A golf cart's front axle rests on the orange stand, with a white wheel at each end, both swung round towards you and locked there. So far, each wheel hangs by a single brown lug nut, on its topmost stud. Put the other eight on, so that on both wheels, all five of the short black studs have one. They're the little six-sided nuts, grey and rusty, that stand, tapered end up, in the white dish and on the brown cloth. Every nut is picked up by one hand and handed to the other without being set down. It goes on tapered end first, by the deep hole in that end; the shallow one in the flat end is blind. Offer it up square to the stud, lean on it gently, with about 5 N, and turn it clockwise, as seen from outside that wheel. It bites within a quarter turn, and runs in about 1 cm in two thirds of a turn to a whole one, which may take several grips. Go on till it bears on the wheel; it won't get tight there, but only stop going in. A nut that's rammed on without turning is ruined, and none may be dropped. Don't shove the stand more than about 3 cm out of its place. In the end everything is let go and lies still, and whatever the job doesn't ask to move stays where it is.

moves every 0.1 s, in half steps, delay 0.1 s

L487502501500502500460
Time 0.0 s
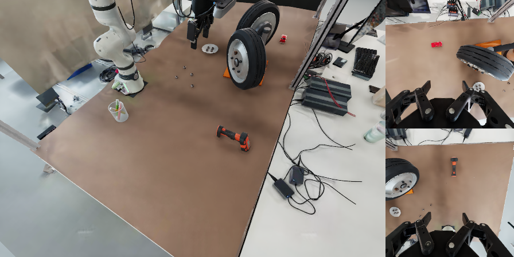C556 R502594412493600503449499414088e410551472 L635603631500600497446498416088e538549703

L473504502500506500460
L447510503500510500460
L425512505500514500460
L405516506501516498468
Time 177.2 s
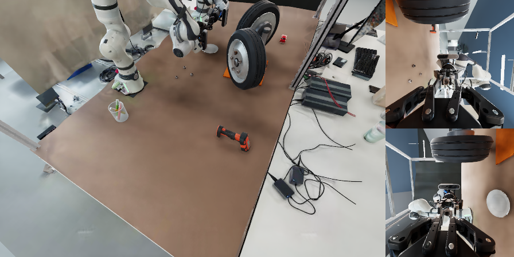C556 R515649567548500588500600500020e416551490 L516649568453500412500400500045e526550692

L498504495500500500480
L496502490500500500490
L494502487
L494502487
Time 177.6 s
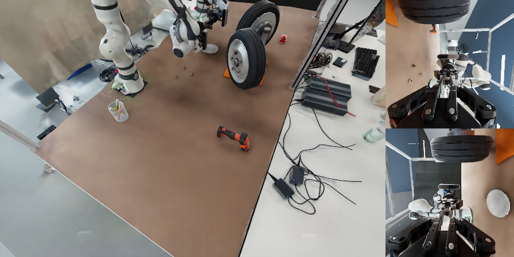C556 R515649567548500588500600500020e416551490 L516649568453500412500400500023e526550692

L494502487
L494502487
L496502488
L497504490500502500476
L498504493500502500476
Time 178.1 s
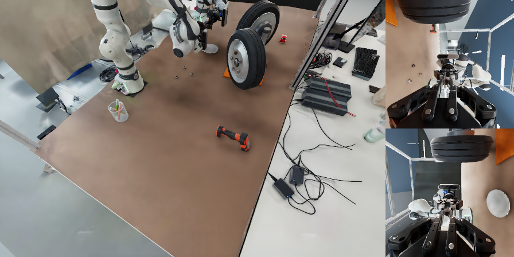C556 R515649567548500588500600500020e416551490 L516649568453500412500400499022e526550692

L500502494498502499479
L500502494498502499480
L500502494498502499480
L500502494
L500502494
L500502496
L500502496
hold
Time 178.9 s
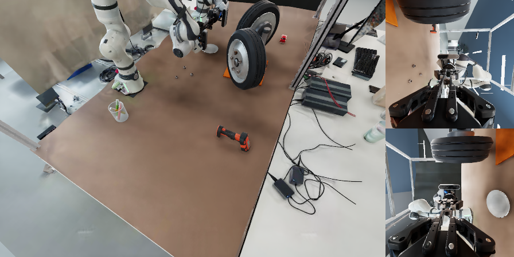C556 R516649567548500588500600500020e416551490 L516649568453501412500400499020e526550691

R499500504
R500498506
R500498506
R500496506
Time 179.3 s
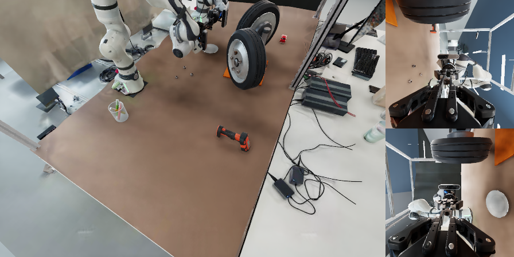C556 R515649567548500588500600500020e416551490 L516650567453500412500400500020e527550691

R500496506
R500496506
R500496506
R500496506
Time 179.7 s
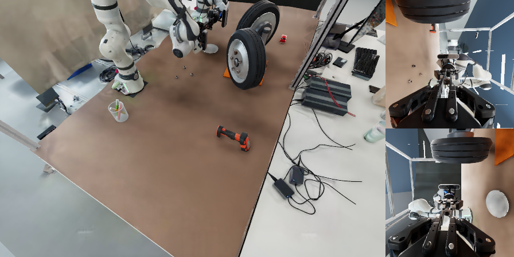C556 R515649567548500588500600500020e416551490 L516650567453500412500400500020e527550690

R500498506
R500498506500498500520
R500498506500498500520
R500498506500498500520
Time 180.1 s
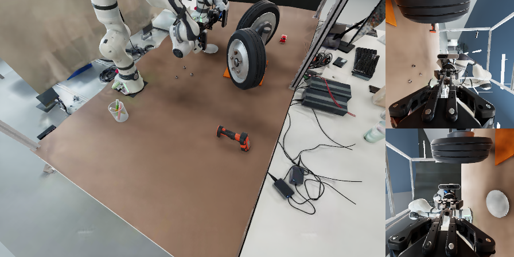C556 R515649567548500588500600500024e416551490 L516649567452500412499400500020e527550690

R504502501499500502511
R505504498
R506504496
R506504496
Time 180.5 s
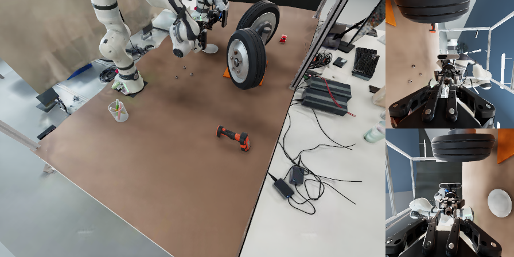C556 R515648568547499588500600501040e416551490 L515650567452500412499400501020e527550690

R506504496
R506504496
R506504496
R506504496
R506504496
R502504490 L508498512
R497506481 L515498523
R487508469492496510500 L531502542505492509490
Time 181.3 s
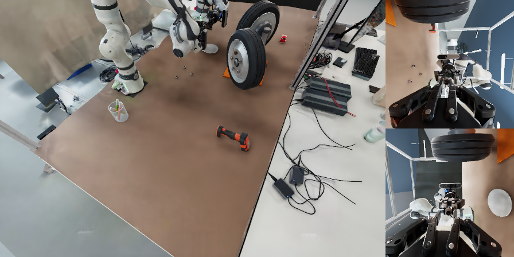C556 R515648568547499588500600501040e416551490 L516650567452500412499400501020e527550690

R479510455487490516500 L546506563507486514490
R472512441480486524500 L558510581511478522490
R466508435476484527500 L568508589509474525490
R466506439477486525500 L561504584508474524490
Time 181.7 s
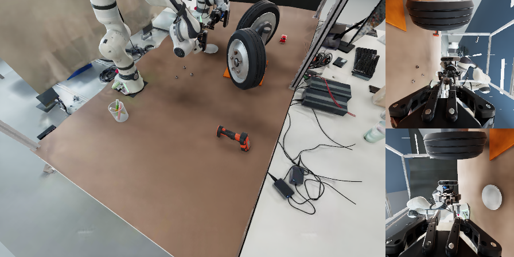C556 R512651564541508591491600495040e413550490 L522652572458501409504400497020e528550692

R462510444478486523500 L565504581508474524490
R457516446480484522500 L568508578508476524490
R452524447480484524500 L574510579506474524490
R462520455484490518500 L557506563503480519490
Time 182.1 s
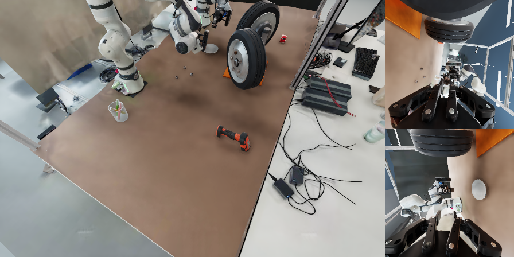C556 R507652558530522593480597483040e407549490 L532655582468501405515401494020e528549697

R463524457483490517500 L557508561503480520490
R458528460481488516500 L560510560502480522490
R452534457477484519500 L571514565503476525490
R463526464483488515500 L556512554503482519490
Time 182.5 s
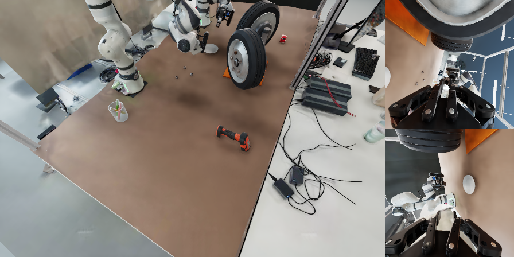C556 R502656553521533592473593473040e405548489 L542657588477500403524403494020e530549698

R464526466481488514500 L558516555503482520490
R462532466479488515500 L560520554502482522490
R458538466476486516500 L569526560501480524490
R466528472482490512500 L554524549502484518490
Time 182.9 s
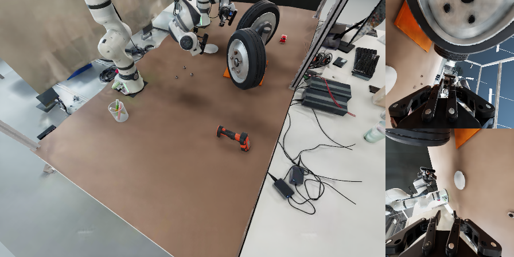C556 R497660549511543590469587462040e404548489 L552659595487500401533406496020e532549699

R467532474480490512500 L556528548501484520490
R464538473477488510500 L559530547502484522490
R457544472471486512500 L570532551501482524490
R465534480479490509500 L554528543501486520490
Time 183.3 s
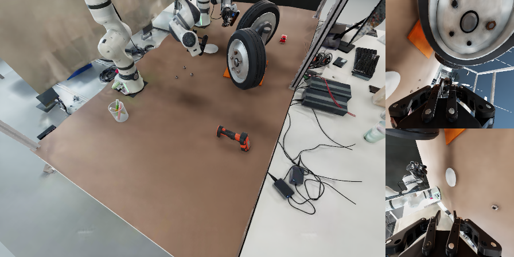C556 R493666546502553585467580450040e404548489 L562663600497500400542409499020e536550697

R465536486477490508500 L557528542499484519490
R462542487474492507500 L562530540500484522490
R458550486467490508500 L574534542499482523490
R463540490474492507500 L560528532499484519490
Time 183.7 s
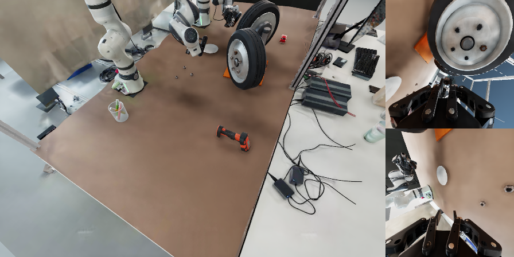C556 R490671543496563577467572439040e404548490 L571666605505500400549413503020e540551695

R459544490474494505500 L566530528499484519490
R458550488471496503500 L572534524498484521490
R453560483466496504500 L587538526497480523490
R454548486473496504500 L569532521497482518490
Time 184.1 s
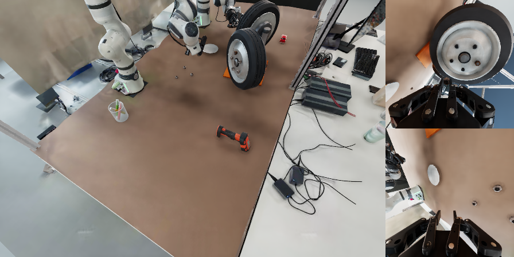C556 R487677543493573568467563429040e404548491 L581670609513500401557418507020e545554693

R452556485469498503500 L573534516496480520490
R451566483462500502500 L578536509495476524490
R454562482465502501500 L571530506496478522490
R452570485461504502500 L565528498494476526490
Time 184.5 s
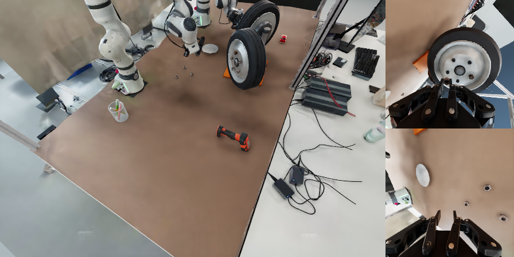C556 R485684542493583555468550420040e403548493 L592673611523500403563424515020e549557689

R456574485461506502500 L556524490492476525490
R459570484465504501500 L546520488493478523490
R463566485465506501500 L531516487494480521490
R468562483467508502500 L523514490495482517490
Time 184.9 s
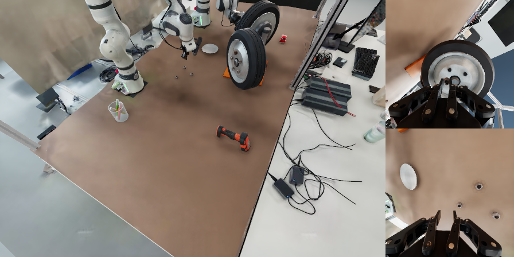C556 R482692541496592539466535413040e404548495 L600676609534499406568431525020e551559685

R470556484469508503500 L516512491496484516490
R471548486475506503500 L512512496497486514490
R472544485475508503500 L507512498489490532490
R472540483475510503500 L506512502481494553490e513500516
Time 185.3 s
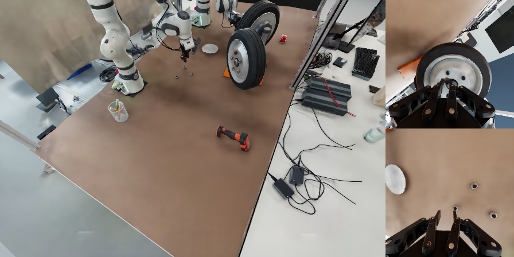C556 R481697541499597525462522410040e407549496 L603676607540498408571438532020e552560684

R472540483473510502500 L502512505473496569490e517500522
R472538485473510502500 L507512509472496571490
R471536482471512503500 L507512509462498595490
R474534479468514505500 L502512507452500616490
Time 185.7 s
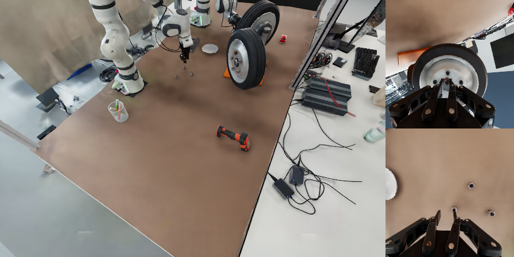C556 R481700541502599512458511410040e410550497 L603676607542498409586468541020e553560685

R477528478476512506500 L499512504444502635490
R480524479486508507500 L497512503439504644490
R481520477492504510500 L496512505437504649490e522500532
R482516476492500510500 L496512505434504650490e524500533
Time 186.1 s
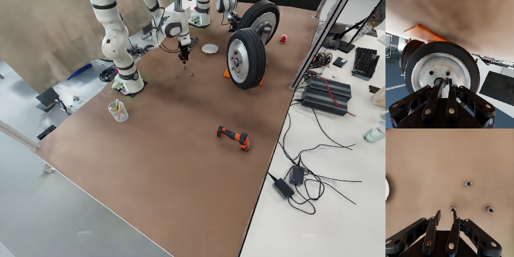C556 R480702542504600503453505412040e412551497 L604676607543498410584537539020e555560688

R482516476492500510500 L498512506433504652490
R481516477492498510500 L498512506433504652490
R483514483494500509500 L496514505434504655490
R487510489498500506500 L495514502434504655490
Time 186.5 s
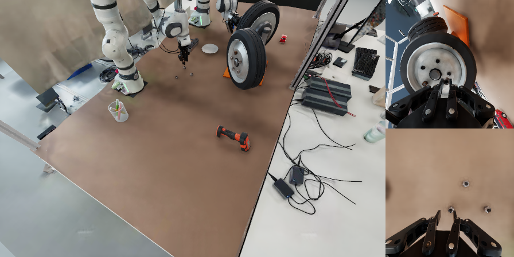C556 R479704540502600501452502412040e413551497 L604676608543498410534593514020e558560691

R494504493 L493512502432504656490
L493512502431504658490e523504535
L493512502430504660490e526504536
L496512505430504660490
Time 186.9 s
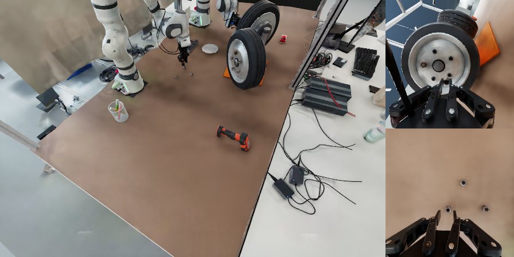C556 R478705538500600500452500412040e413551497 L604676607543498410462590480020e560560694

L498512506450504616490
L496512505471504574490
L493514502486504540490
L491514501496504522490
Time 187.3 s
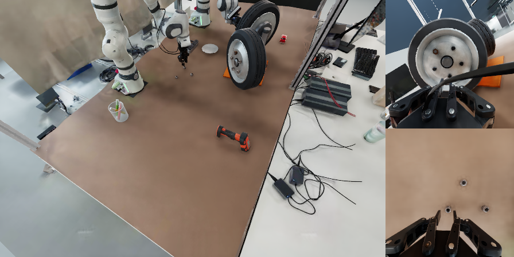C556 R478705538500600500452500412040e413551497 L605676608544498410424552462020e563561698

L489512500499504513490
L491512501501504509490
L491512501502504507490
L495510502502502505490
